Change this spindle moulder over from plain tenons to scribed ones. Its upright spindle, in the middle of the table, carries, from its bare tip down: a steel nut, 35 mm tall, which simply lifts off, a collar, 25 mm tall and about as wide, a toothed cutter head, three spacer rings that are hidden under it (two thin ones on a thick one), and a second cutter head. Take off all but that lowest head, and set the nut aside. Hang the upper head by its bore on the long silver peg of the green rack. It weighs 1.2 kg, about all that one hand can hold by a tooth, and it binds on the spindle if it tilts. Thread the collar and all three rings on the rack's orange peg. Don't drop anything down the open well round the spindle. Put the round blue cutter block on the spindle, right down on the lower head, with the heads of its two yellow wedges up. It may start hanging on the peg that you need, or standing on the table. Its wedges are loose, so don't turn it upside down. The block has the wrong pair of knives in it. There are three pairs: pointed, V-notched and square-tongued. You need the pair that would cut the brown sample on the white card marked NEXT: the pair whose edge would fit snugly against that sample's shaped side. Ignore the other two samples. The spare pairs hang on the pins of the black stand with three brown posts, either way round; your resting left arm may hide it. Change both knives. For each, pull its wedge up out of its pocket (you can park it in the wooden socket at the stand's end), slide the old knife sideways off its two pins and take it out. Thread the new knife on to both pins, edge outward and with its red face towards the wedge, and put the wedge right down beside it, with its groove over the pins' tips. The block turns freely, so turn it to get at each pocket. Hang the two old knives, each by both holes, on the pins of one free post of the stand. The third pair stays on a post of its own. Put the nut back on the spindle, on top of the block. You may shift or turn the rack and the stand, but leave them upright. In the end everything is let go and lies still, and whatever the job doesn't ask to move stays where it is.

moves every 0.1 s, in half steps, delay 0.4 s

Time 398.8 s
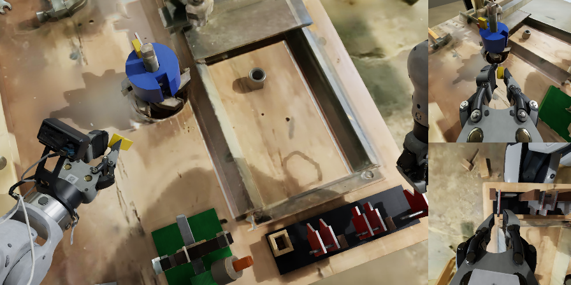C571 R592675289514585450406496466017e600558275 L458667309543538582589500454012e429567234

R503502497
R503502497
R502502496
R498500495504500502496
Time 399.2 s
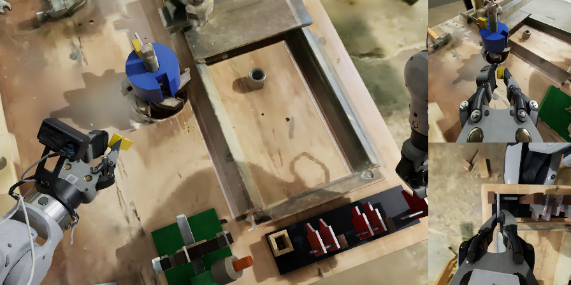C571 R592678288515585450406496466005e600559276 L458667309543538582589500454012e429567234

R494498493507500503496
R486498492e493486490
R479498488e486490496
R475498487
R475498487
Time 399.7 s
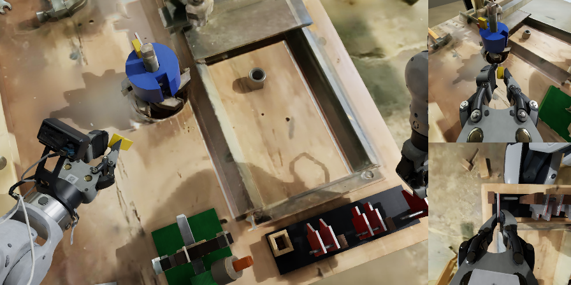C571 R592677288514586451406496466005e600559276 L458667309543538582589500454012e429567234

R475498487
R475500487
R475500487
R477500487
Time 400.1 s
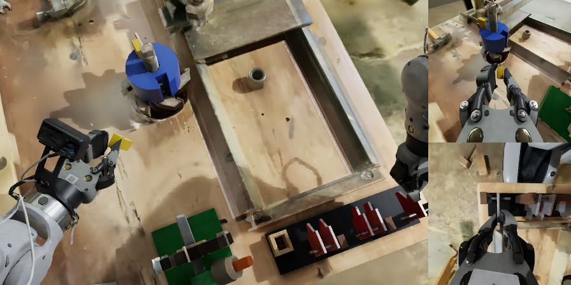C571 R589677286513587453406496466005e599557275 L458667309543538582589500454012e429567234

R478498490
R484498493
R486462511
R489428528
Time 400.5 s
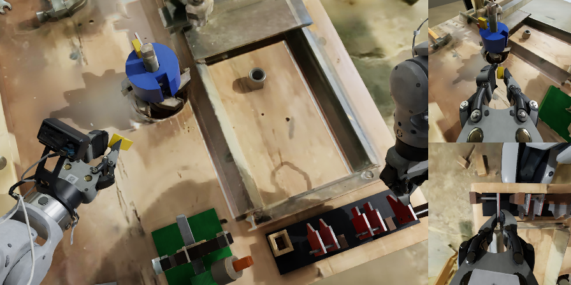C571 R584677285513587453406496466005e597556275 L458667309543538582589500454012e429567234

R483414547504504500496
R478416547504508502496
R467448538504520502496
R460480530504534502496e487498500
